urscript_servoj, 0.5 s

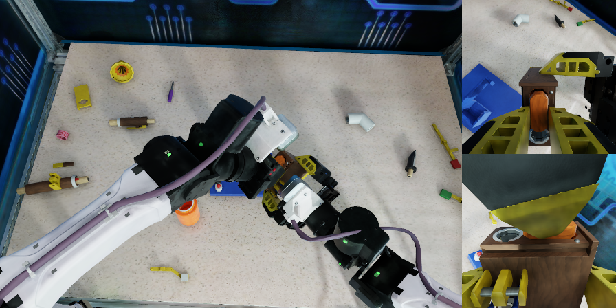R joints 44 68 24 34 8 -29, 287 -63 194, 80 58 -18, 58 -65 50, 76. L joints -44 92 85 -40 14 -1, 291 -34 240, 30 -63 -71, -79 -59 18, 15. Camera 34 34 826, 43 1 -90, 4 -100 1
servoj([0.7714, 1.1830, 0.4168, 0.5900, 0.1452, -0.5083]) # right
rq_move(47) # right
servoj([-0.7675, 1.6095, 1.4905, -0.6906, 0.2458, -0.0117]) # left
rq_move(213) # left

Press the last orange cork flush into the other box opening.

servoj([0.7630, 1.1801, 0.4199, 0.5881, 0.1319, -0.5099]) # right
rq_move(159) # right
servoj([-0.7656, 1.5954, 1.4992, -0.6963, 0.2422, -0.0111]) # left
rq_move(255) # left
